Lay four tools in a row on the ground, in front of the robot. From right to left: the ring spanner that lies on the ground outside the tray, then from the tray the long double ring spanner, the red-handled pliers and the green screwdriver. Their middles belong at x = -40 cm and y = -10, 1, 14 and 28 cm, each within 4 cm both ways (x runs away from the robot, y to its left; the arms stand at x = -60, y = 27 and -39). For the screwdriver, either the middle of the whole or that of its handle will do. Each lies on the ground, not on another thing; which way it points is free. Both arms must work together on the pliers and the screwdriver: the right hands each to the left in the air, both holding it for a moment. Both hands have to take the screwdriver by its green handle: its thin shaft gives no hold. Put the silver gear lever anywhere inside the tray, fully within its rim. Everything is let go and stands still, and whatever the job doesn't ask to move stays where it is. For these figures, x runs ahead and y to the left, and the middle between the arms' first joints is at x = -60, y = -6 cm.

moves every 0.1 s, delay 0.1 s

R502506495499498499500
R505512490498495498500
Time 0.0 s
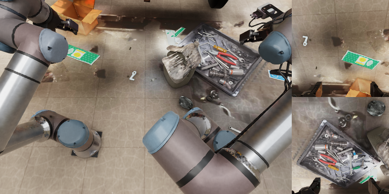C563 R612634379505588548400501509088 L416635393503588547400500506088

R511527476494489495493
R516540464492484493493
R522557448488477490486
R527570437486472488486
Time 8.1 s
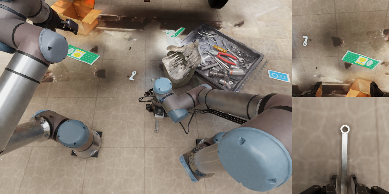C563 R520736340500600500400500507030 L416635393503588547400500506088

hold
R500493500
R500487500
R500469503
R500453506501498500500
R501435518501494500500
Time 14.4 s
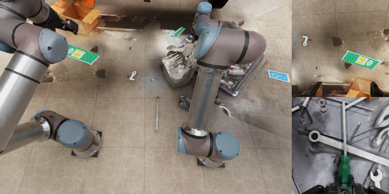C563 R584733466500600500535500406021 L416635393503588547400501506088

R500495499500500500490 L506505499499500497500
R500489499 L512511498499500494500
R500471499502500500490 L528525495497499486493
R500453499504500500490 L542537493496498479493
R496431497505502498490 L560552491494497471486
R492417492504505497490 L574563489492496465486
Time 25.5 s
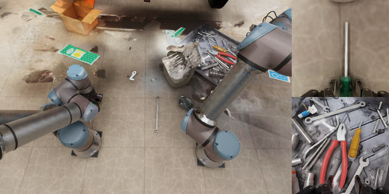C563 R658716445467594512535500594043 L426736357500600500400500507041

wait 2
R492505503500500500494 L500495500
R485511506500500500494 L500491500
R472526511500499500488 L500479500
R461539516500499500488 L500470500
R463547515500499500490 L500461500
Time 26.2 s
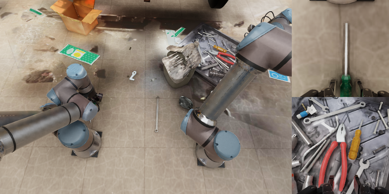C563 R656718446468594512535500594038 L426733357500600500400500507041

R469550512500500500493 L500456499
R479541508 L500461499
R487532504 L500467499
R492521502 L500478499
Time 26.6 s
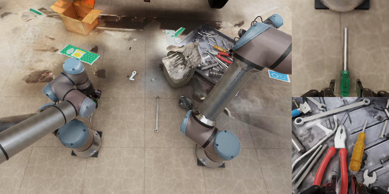C563 R649728450468594512535500594030 L426724357500600500400500507041

R495514501 L500486500
R497508500500500500470 L500493500
R497505500500500500470 L500496500
R498503500500500500470
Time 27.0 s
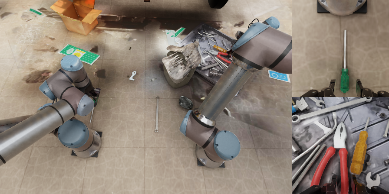C563 R647732450468594512535500594030 L426720357500600500400500507041

R498503500
R498502500499499501479
R498502499499499501481
R499502499499499501481
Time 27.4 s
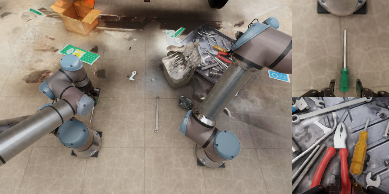C563 R647732450468594512535499594019 L426719357500600500400500507041

R499502499499500501481
R499502499
R499502499
R499502499
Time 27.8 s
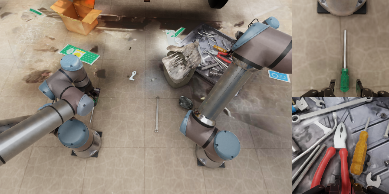C563 R647732450468594512535500594019 L426719357500600500400500507041

R499495499 L507499500500497499500
R499488499 L515498500500494498500
R499470499 L536495500499486496500
R500452500 L554492500499479493500
R501435495501499499490 L577487499498470491507
R501426488 L593485498496464489507
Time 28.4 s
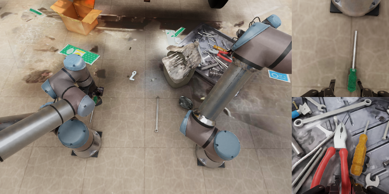C563 R647727450467594511535501594019 L433718357503600500400503497041

R500432468501497499490 L605482497495459487511
R501441450501496500490 L612481496493457486511
R498460425500494500490 L616481494492455486511
R494476406500492500490 L618480493491455486508
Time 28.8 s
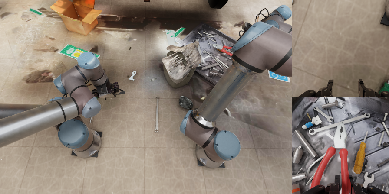C563 R647711444468594511533500594019 L457714356513599499407512465049

R487488394500491500490 L618480492489455486509
R481495386500490500490 L619480491488455486508
R471499385500490500490 L619480490486455486509
R463501386500489500490 L619481489485456486507
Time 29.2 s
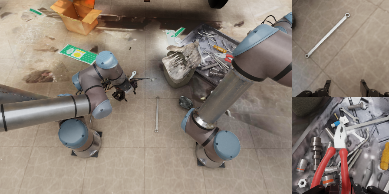C563 R644707420467594509526501596019 L485709354525597498429517432058

R451502390500489500490 L618481487483456486509
R443503394500488500490 L618481487482457486508
R431503401500488500490 L610482487482460487507
R423504407500488500490 L603483487482463488507
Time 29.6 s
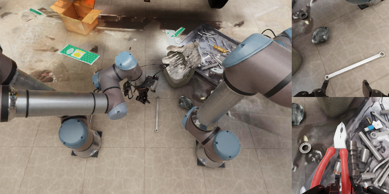C563 R632707393466594505517501599019 L513705351537593497460513409065

R414504415501488500490 L582486489485471491505
R407504422501488500490 L565489491488477493500
R401504431500488500490 L542493494492486495500
R396504437500489500490 L526496496495491497500
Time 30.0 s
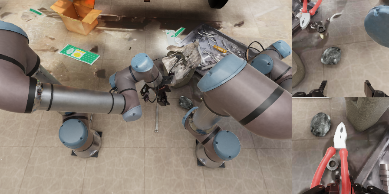C563 R612708373466594502507500600019 L534701348545589496486503401071

R391504445500489500490 L514498498498496499500
R389504451500489500490 L507499499
R393504459500490500490 L503500500
R400504465500491500490
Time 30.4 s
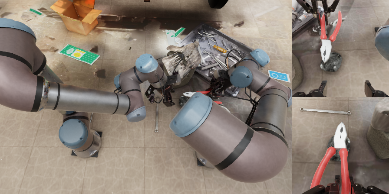C563 R582709359466594499497500600019 L539700347547588496492500400071

R419503473500493500490
R436502479500495500490
R458501487500497500490
R475500492
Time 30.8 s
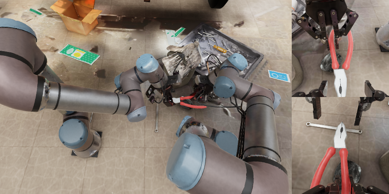C563 R565710353466594497492500600019 L539701347547588496492500400071

R487500496
R493499498
R497499499
hold
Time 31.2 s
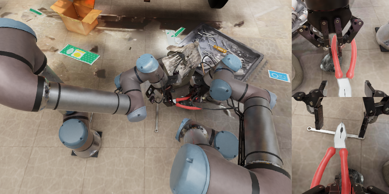C563 R560710352466594496490500600019 L539701347547588496492500400071

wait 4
L502504499
L505509499
L510519499500499499500
L515529499
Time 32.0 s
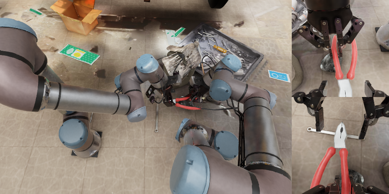C563 R560710352466594496490500600019 L540701347547588496492500400071

L517534499
L519536498
L516531498
L513525499
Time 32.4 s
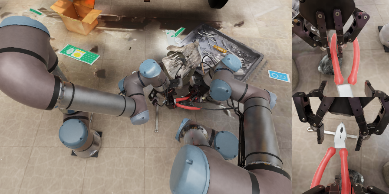C563 R560710352466594496490500600019 L543708347547588496492500400071

L509517499
L506512500
L504507500499500500460
L502504500499500500460
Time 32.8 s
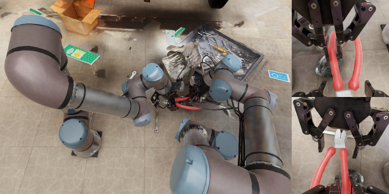C563 R560710352466594496490500600019 L546713347547588496492500400071

L501502500499500500460
hold
L501500500500500500460
L501500500500500500460
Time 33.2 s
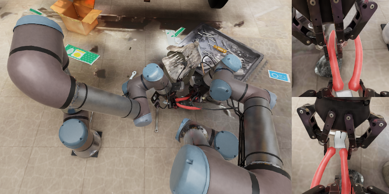C563 R560710352466594496490500600019 L546714346547588496492499400047

L501500500500500500460
L501500500500500500460
hold
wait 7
R499500500500500500514
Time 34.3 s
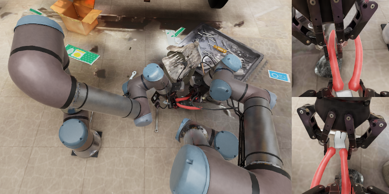C563 R560710352466594496490500600019 L546714347547588496492499400047

R499500500500500500512
R501494500500500500512
R503488500500500501512
R513480506500503500512
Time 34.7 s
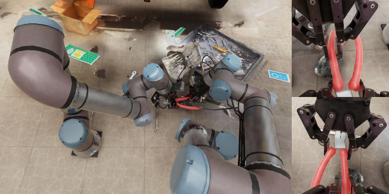C563 R560709352466594496490500600026 L546714347547588496492499400047

R523473511499506500500
R539474525498515499500 L493500500501503501490
R553477537497523498500 L486500501501507501490
R566488555494533497500 L468499502501517503490
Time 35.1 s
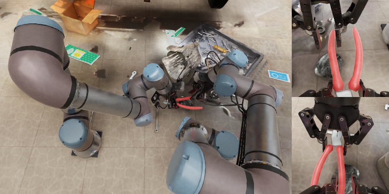C563 R565704355466594498496501600031 L546714347547588496492500400047

R574498569493541496500 L451499503501526504490
R575507583491548495506 L431496501501536505490
R572513592490552495506 L416495499501545505490
R564517601489555494508 L406493495501550505490
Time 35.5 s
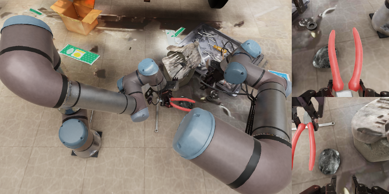C563 R582702370469595503527506596031 L536714348543590488473500404047

R556519607488556493508 L401491492500554504490
R543521612488557491507 L399491490500556504490
R533522616488557490500 L398492488499557503490
R521523619489557488505 L398496490499557502490
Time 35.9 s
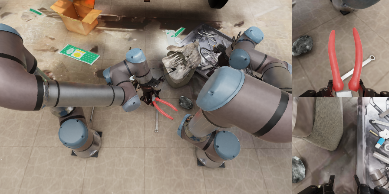C563 R597706395477597506568512572038 L513712347529592473434499425047

R511524620489556487505 L399498492499557501490
R502523613490552486500 L400506498498557500490
R496522605491548486500 L400512503498558499490
R493518585493538488500 L408524509498554499490
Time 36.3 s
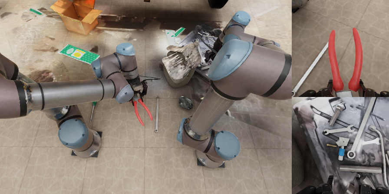C563 R602711423489599504594509533042 L488712346512592463407498464047

R493514566495529490500 L416534512497549498490
R494510543497519494500 L435546512497538498490
R496506525498511496500 L449556510497529499490
R498504513499506498500 L467555506498519499490
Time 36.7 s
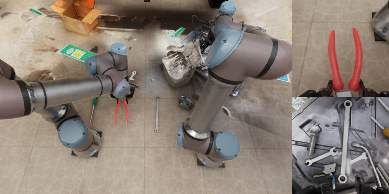C563 R600715441499600500600501505043 L467721350496591459400499508047

R499503506 L480552504499511500490
R499502502 L489540501500506500490
L494529500
L496518500500501500521
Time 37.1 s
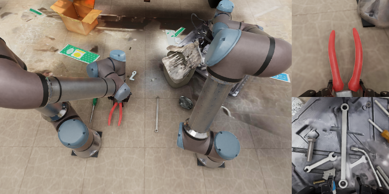C563 R600715443500600500600500503043 L463732351493591459401499516047

L497511500500501500520
L498506500500500500520
L498503499500500500520
L499502499500500500519
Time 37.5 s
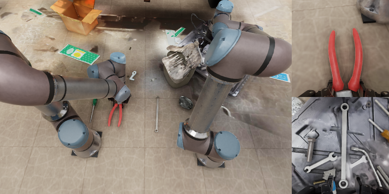C563 R600715443500600500600500502043 L462735351493591459401500517056

L499501499
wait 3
R500500508 L499494500
R500501517 L500487500
R499504538500500500494 L497472500
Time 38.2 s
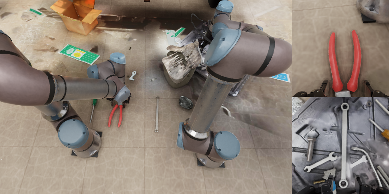C563 R600715443500600500600500503043 L462735351492591459401499517067

R498507556500500500494 L495458501
R497515561500500500492 L481447501502500500500
R497523561 L467440501504500499500
R498535546500500500495 L445442500507500499500
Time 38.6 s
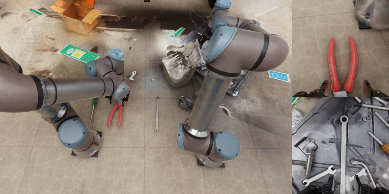C563 R600718456500600500600500503037 L459725351492591459401499517067

R498544531 L427446500510500498500
R499546518 L412451500512500498500
R499545510 L403455499513500498500
R499535506 L404461498513500498500
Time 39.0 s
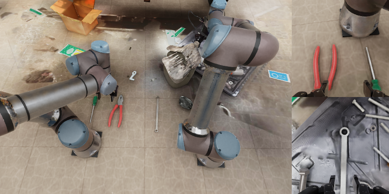C563 R600726462500600499600500503036 L445713352494594466401500517067

R499526502 L409465497512500499500
R499517501 L426472497510500499500
R499511501 L442478497507500499500
R499506501500501500464 L462484499505500499500
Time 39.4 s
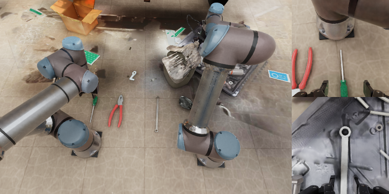C563 R600733463500600500600500503036 L423705352496597475401500517067

R500504500500501500464 L477490499503500500500
R500502500500501500464 L488494500
L494496500
R500501500500500500473 L497498500
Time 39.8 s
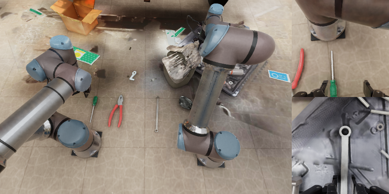C563 R600734463500600500600500503025 L416702352496598478401500517067

R500501500500500500476 L499498500
R500501500500500500476
R500501500500500500476
hold
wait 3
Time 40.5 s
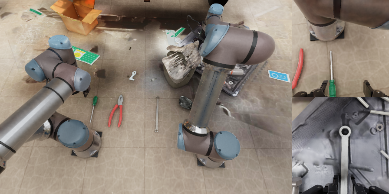C563 R600734464500600500600500502024 L415702352496598479401499517067

R499494499
R499488499501500500490
R500470499502500500490
R500453500504500500490
R502435492505500500490
R504425484506500500490
R508424464507500500490
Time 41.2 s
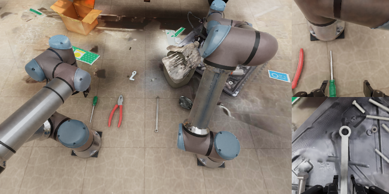C563 R600723463500600503600500502024 L415702352496598479401499517067

R511427447507501500490
R514433427507501499490
R516439414507502499490
R516443404507502499490
